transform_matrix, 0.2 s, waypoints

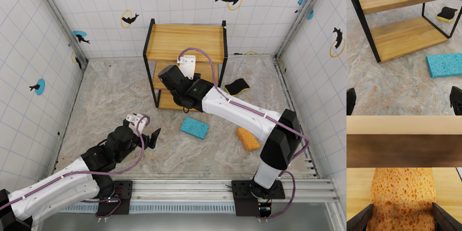R 384 -28 268, 88 -11 -46, -12 -99 2, 55. L 218 128 168, 78 -45 -44, -49 -87 0, 96. Camera -121 2 845, 49 4 -87, 0 -100 -4
right matrix: 0.459 -0.116 0.881 0.384 -0.037 -0.993 -0.112 -0.028 0.887 0.019 -0.461 0.268; gripper: 0.055
left matrix: 0.379 -0.495 0.782 0.218 -0.217 -0.869 -0.445 0.128 0.900 -0.001 -0.436 0.168; gripper: 0.096

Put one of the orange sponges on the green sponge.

right matrix: 0.482 -0.083 0.872 0.383 -0.029 -0.996 -0.079 -0.021 0.875 0.013 -0.483 0.256; gripper: 0.014
left matrix: 0.380 -0.495 0.781 0.218 -0.219 -0.869 -0.444 0.128 0.899 -0.002 -0.439 0.168
